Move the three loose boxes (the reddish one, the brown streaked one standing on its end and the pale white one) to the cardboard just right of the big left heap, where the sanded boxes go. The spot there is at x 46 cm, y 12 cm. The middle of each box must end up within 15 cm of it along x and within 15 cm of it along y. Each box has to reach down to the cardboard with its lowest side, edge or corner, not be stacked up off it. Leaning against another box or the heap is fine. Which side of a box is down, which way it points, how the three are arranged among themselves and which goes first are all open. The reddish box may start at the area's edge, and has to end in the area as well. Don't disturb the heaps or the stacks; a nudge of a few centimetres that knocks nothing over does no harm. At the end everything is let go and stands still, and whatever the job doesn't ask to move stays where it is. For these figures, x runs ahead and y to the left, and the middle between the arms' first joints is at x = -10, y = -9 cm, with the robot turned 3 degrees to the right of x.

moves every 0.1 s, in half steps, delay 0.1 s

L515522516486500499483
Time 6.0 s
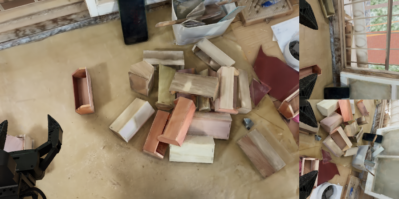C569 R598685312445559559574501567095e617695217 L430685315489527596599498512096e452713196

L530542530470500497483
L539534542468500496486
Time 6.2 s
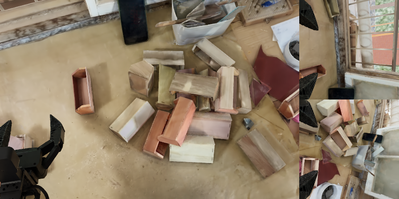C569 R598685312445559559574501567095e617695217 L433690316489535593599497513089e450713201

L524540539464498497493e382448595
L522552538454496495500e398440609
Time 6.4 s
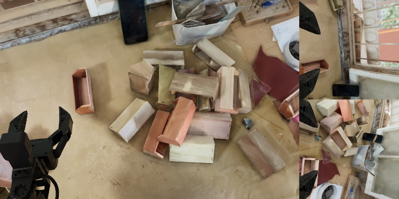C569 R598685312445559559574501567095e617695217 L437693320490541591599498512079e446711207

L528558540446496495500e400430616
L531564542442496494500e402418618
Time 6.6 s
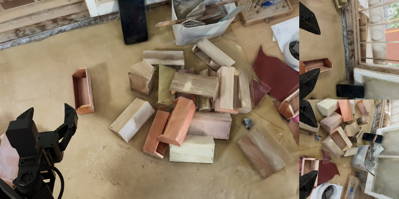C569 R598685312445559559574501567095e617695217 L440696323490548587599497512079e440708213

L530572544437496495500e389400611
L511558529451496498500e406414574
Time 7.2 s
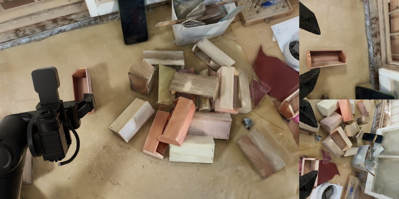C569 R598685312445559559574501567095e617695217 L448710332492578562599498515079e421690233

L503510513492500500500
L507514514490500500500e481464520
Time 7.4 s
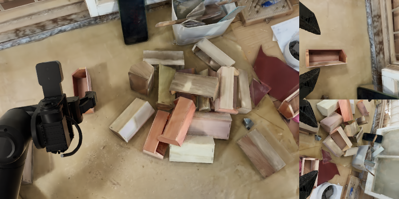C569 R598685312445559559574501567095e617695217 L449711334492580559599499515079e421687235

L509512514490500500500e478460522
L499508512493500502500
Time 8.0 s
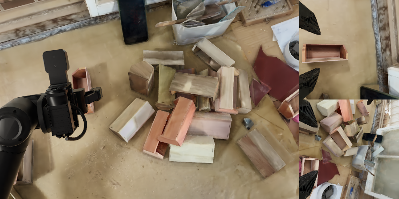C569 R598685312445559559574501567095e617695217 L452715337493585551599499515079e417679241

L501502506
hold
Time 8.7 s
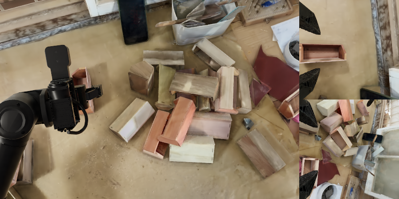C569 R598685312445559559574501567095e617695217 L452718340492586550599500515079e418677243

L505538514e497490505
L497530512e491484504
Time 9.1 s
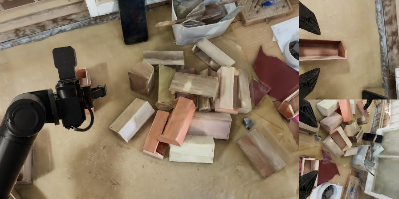C569 R598685312445559559574501567095e617695217 L454724342493587549599499515079e418676244

L494512509
L498514508
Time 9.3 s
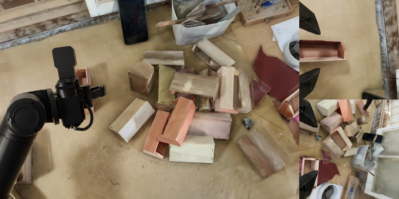C569 R598685312445559559574501567095e617695217 L453726343492587549599500516079e418676244

L501514506
L498512508
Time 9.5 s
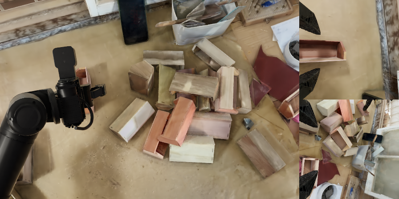C569 R598685312445559559574501567095e617695217 L453727344492587549599500516079e419676244

L496514507e497490503
L499510506e495490503
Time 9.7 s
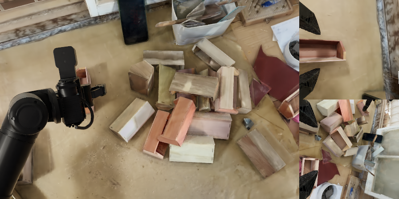C569 R598685312445559559574501567095e617695217 L453728345493587549599499516079e419676245

L493504502
L496500501
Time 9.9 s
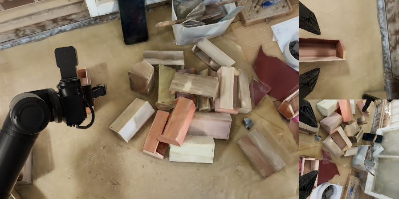C569 R598685312445559559574501567095e617695217 L453729345493587549599500515079e419675245

L496500501
L496500499
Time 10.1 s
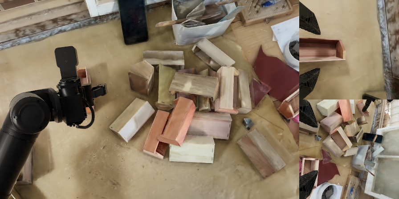C569 R598685312445559559574501567095e617695217 L453729345493587549599500516079e418675245

L496500499
L496500499
hold
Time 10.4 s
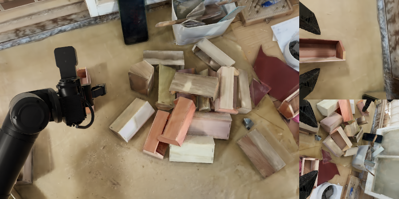C569 R598685312445559559574501567095e617695217 L453729345492587549599500516079e418675245

hold
hold
L498500500500500500460
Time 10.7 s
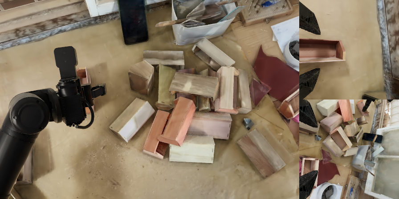C569 R598685312445559559574501567095e617695217 L453729345492587549599500516079e418675245

L498500500500500500460
L500500500500500500460
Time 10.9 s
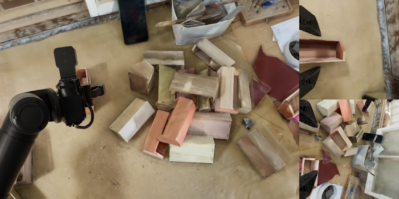C569 R598685312445559559574501567095e617695217 L453729345492587549599500516072e418675245

L500498500500500500472
L500498500500500500476
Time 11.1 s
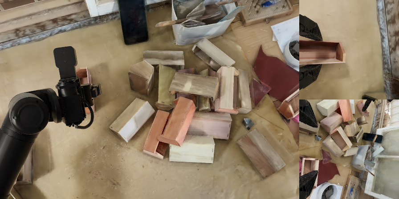C569 R598685312445559559574501567095e617695217 L452729345492587549599500516049e418675245

L500498500500500500476
L492484500500500500476
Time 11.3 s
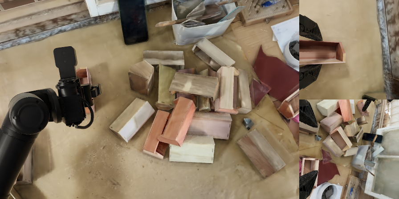C569 R598685312445559559574501567095e617695217 L452729345492587549599500516049e418675245

L485470501
L472452504
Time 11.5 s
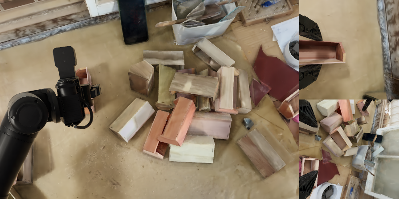C569 R598685312445559559574501567095e617695217 L452728344492587549599500516049e418674245

L468442503
L478460505
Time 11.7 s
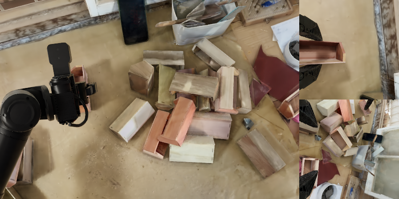C569 R598685312445559559574501567095e617695217 L449723344493587549599500516049e416672245

L491484504
hold
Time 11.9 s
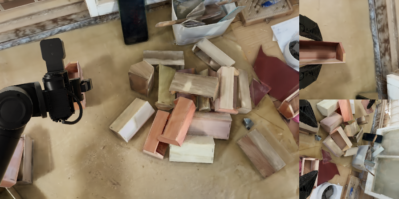C569 R598685312445559559574501567095e617695217 L448720345492587550599500516049e415670245

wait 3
L471502499
L447502500
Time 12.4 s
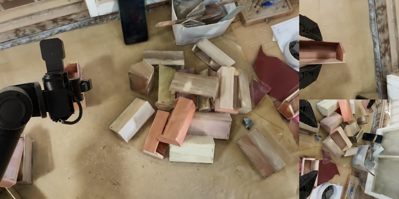C569 R598685312445559559574501567095e617695217 L447720345493587549599500515049e415670245

L428500501
L430498500
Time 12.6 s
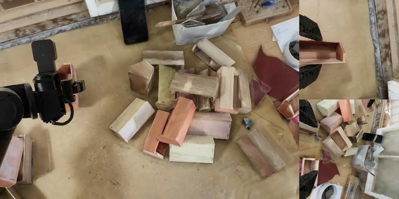C569 R598685312445559559574501567095e617695217 L441720344492587549599500515049e413669243

L430500500
L430498500
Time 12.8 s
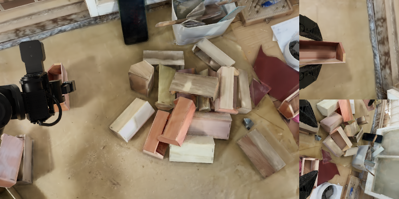C569 R598685312445559559574501567095e617695217 L434721344492587549599500515049e410668242

L432498500
L430498500
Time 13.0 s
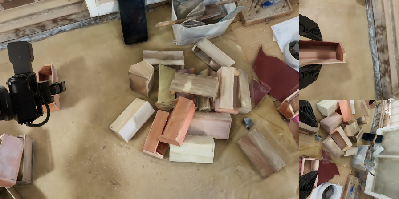C569 R598685312445559559574501567095e617695217 L427721344492587549599500515049e408666240

L432500500
L432500500
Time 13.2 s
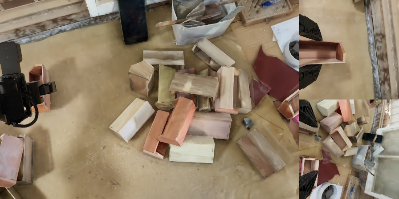C569 R598685312445559559574501567095e617695217 L421721344492587549599500515049e406664239

L459500500
L465506500
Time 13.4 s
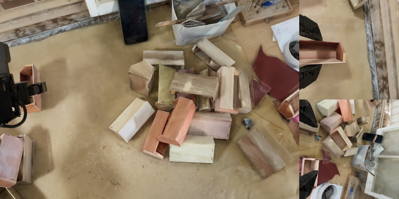C569 R598685312445559559574501567095e617695217 L414722344492587549599500516049e405663238

L467512500
L458512496
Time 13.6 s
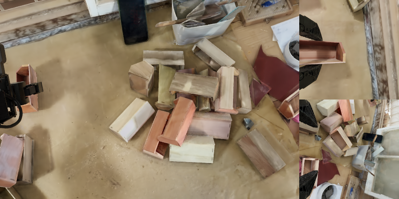C569 R598685312445559559574501567095e617695217 L412723344492587550599500515049e405662238

L476506498
L485510501
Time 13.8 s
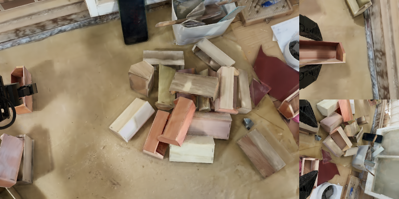C569 R598685312445559559574501567095e617695217 L408724343492587549599500516049e404662237

L489514502
L488516499
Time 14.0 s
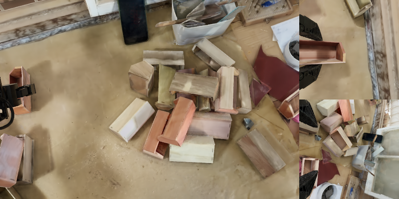C569 R598685312445559559574501567095e617695217 L407724343492587549599500516049e404662237

L488516499
L490514500
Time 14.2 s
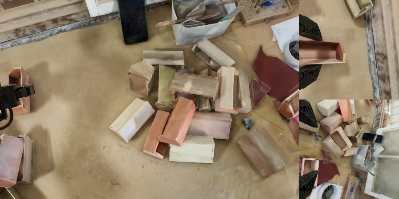C569 R598685312445559559574501567095e617695217 L406726344492586550599500516049e404662237

L490514500
L490514498
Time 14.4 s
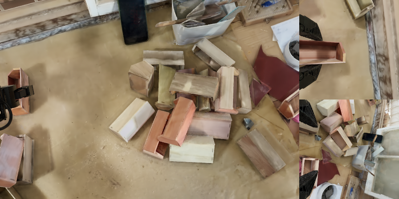C569 R598685312445559559574501567095e617695217 L405727344492586550599500516049e404662236

L492512498
L496506499
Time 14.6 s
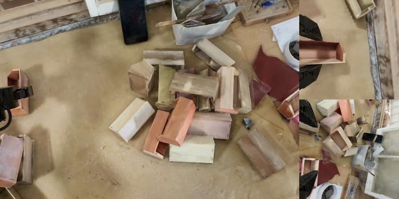C569 R598685312445559559574501567095e617695217 L404728343492586550599500516049e403662236

hold
hold
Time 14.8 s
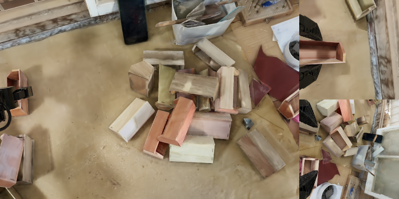C569 R598685312445559559574501567095e617695217 L404729343492587549599500516049e403662236

hold
L500502500500500500540
L500502500500500500540
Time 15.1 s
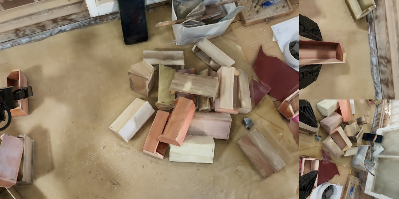C569 R598685312445559559574501567095e617695217 L404729343492587549599500516049e403662236

L499498498500500500540
L499496498500500500524
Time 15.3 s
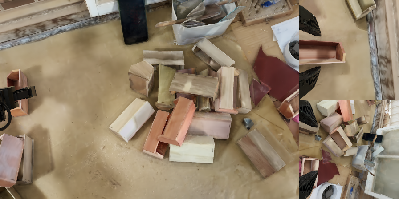C569 R598685312445559559574501567095e617695217 L404729343492587550599500516078e403662236

L507462481500500500510
L515428464
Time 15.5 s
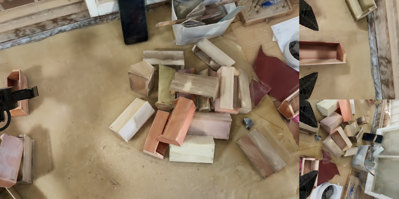C569 R598685312445559559574501567095e617695217 L404728342492587549599500516094e403662235

L527412472
L543416482
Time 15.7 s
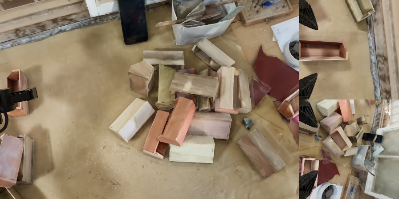C569 R598685312445559559574501567095e617695217 L406720338492587549599500516096e401661233

L532450495
L507480504
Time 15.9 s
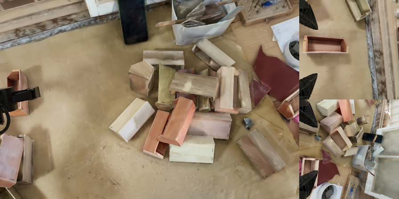C569 R598685312445559559574501567095e617695217 L410713336492587549599500516096e400660233

hold
hold
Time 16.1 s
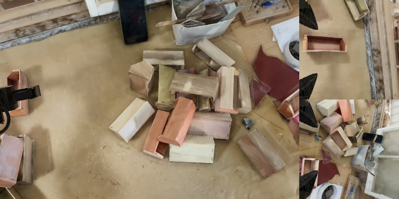C569 R598685312445559559574501567095e617695217 L411712337492587549599500516096e400659233

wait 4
L518500502500506500500e501500502
L561500504505520497500e501502502
L619504502508538494500e502504500
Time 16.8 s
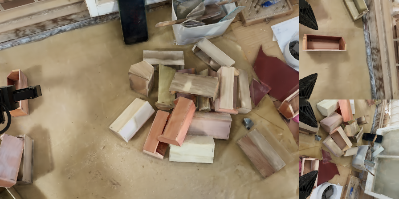C569 R598685312445559559574501567095e617695217 L414711337494586551599500512096e401659233

L662510485506554491500e502506500
L691514459504564491500e504508501
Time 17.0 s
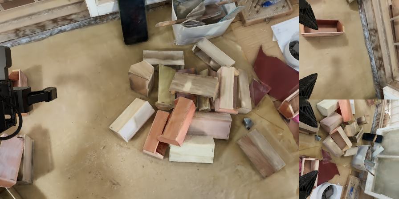C569 R598685312445559559574501567095e617695217 L428711337505584553600496496096e401660233

L701514433504568491500e504508501
L695518407500568490500e502510499
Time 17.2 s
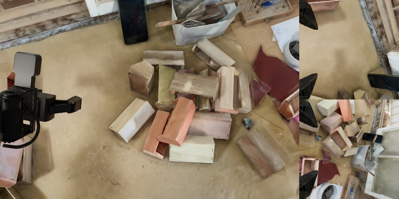C569 R598685312445559559574501567095e617695217 L448712333521583552596493472096e401661233

L665518396496560491500e502508499
L621516406496548493500e502506499
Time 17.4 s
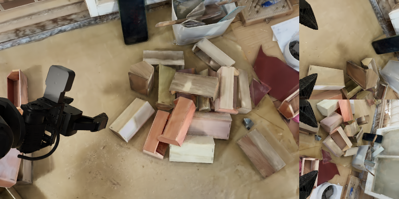C569 R598685312445559559574501567095e617695217 L468713323536582545586489450096e401661233

L573512437497530495500e500504498
L527508472499512498500e500502498
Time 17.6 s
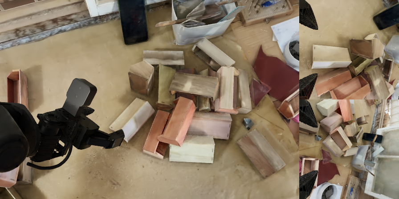C569 R598685312445559559574501567095e617695217 L479714315544581538577487438096e402662233

L504504491
L499504498
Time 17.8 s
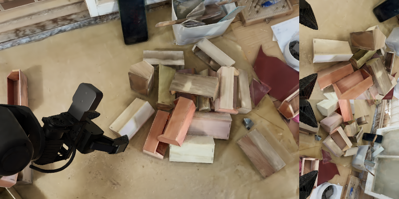C569 R598685312445559559574501567095e617695217 L481715313546581537575487435096e402662233

hold
hold
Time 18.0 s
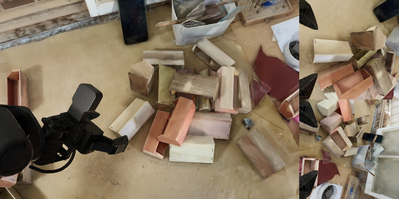C569 R598685312445559559574501567095e617695217 L481715312546581537575486436096e402662233

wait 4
L510524509
L522546518500502500500
L534552512
